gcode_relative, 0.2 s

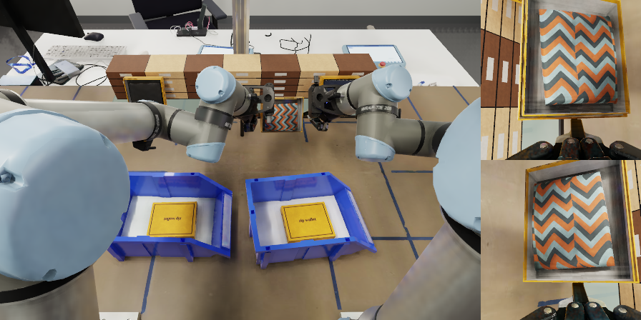R 629 -205 191, 55 34 -76, 81 0 58, 0. L 628 -50 189, 55 -34 -77, -81 0 -58, 0. Camera 0 0 759, 62 0 -78, 0 -100 0

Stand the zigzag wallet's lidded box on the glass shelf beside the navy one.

T1 G91 G1 X34.9 Y-14.0 Z-2.8 A0.0 B-5.9 C0.3 S0.0
T2 G91 G1 X35.2 Y-14.8 Z-2.3 A0.0 B-6.0 C0.0 S0.0
